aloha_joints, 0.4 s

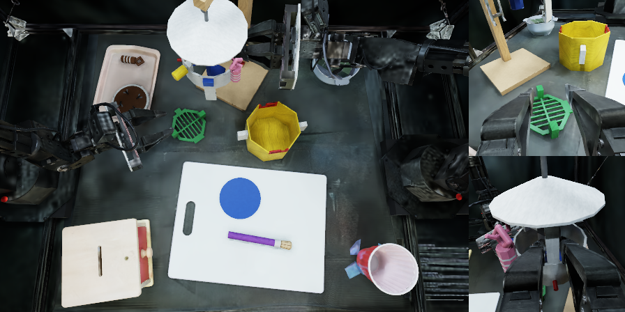R joints -38 0 37 -47 -46 39, 198 -10 269, 9 99 -4, 99 -10 -5, 14. L joints 10 11 76 -15 -79 3, 113 147 107, 40 -90 -17, -91 -40 -5, 35. Camera -117 2 721, 24 -2 -97, -1 -100 1
[0.170, 0.188, 1.333, -0.260, -1.380, 0.056, 0.52, -0.658, -0.003, 0.643, -0.817, -0.796, 0.682, 0.20]

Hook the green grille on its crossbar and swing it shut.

[-0.293, 0.269, 1.344, -0.882, -1.335, 0.042, 0.54, -0.658, -0.008, 0.645, -0.821, -0.790, 0.687, 0.00]
